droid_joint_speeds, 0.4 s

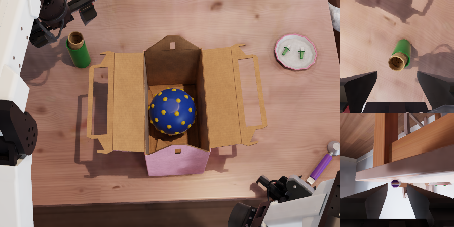R joints 60 101 22 -34 58 117, 180 -275 16, 63 -59 -50, 69 72 1, 34. L joints -9 137 140 -76 0 -35, 517 227 140, 25 -4 -97, -43 89 -15, 70. Camera -2 29 885, 39 -2 -92, -4 -100 0

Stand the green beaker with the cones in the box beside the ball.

[0.00, 0.02, 0.00, -0.01, 0.01, 0.02, 0.60, 0.00, 0.10, -0.15, 0.11, -0.01, 0.00, 0.20]
